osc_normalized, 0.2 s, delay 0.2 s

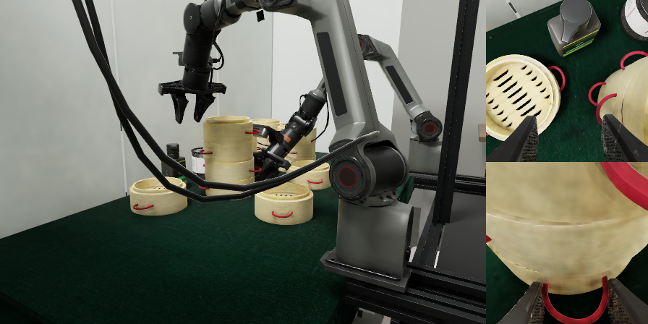R 389 -45 28, 31 71 -63, 91 -42 -2, 42. L 461 136 210, 39 -14 -91, -35 -94 0, 41. Camera -106 773 289, 53 -82 -22, -84 -54 0

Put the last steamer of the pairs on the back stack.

[0.000, 0.000, 0.000, 0.000, 0.000, 0.000, 1.00, 0.008, 0.098, -0.071, -0.003, 0.000, 0.054, 0.16]
